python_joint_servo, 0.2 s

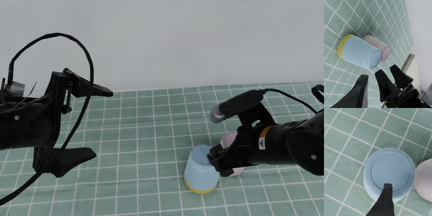R joints 31 85 -50 -2 24 2, 326 -114 129, 49 26 -83, 48 -88 1, 76. L joints -7 70 -52 -54 46 -29, 299 120 253, 48 -66 -57, 49 -33 81, 100. Camera 29 6 575, 68 2 -74, -1 -100 -3
right.servo_j([0.546, 1.491, -0.867, -0.036, 0.411, 0.030])
right.gripper.move(0.076)
left.servo_j([-0.127, 1.229, -0.915, -0.935, 0.800, -0.514])
left.gripper.move(0.100)

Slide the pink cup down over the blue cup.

right.servo_j([0.486, 1.470, -0.853, 0.008, 0.422, -0.026])
